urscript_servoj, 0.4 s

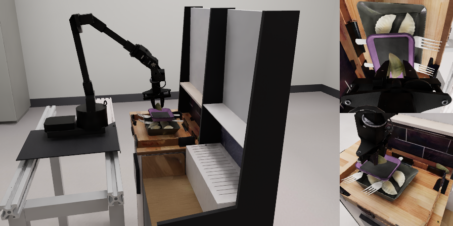R joints 1 -8 44 18 48 -96, 236 39 95, 11 23 -97, -99 10 -9, 21. Camera 45 -1062 451, 20 92 -33, 98 -21 0
servoj([0.0099, -0.1312, 0.7705, 0.3225, 0.8410, -1.6812])
rq_move(159)

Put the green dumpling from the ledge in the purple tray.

servoj([0.0261, -0.0778, 0.8075, 0.3616, 0.7519, -1.7313])
rq_move(228)
